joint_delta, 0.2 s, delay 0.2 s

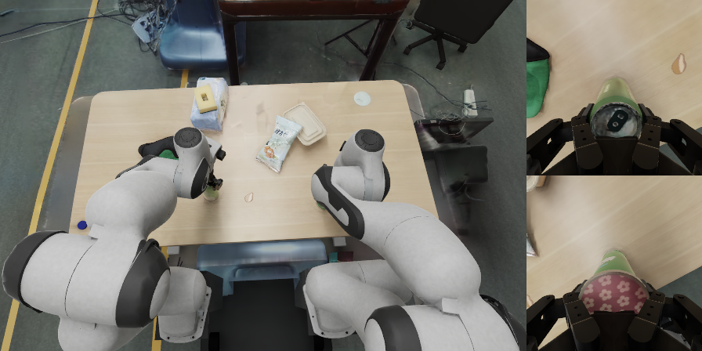R joints 2 -31 -7 -169 -4 138 -16, 314 -268 170, 1 1 -100, -50 -87 -1, 62. L joints -1 -12 -13 -162 -4 149 -26, 355 169 121, -1 2 -100, -50 -87 -1, 55. Camera -19 -11 1130, 37 -2 -93, -3 -100 1

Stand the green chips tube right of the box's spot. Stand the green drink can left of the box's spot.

R509526494513485508505460 L503509502504489512505460
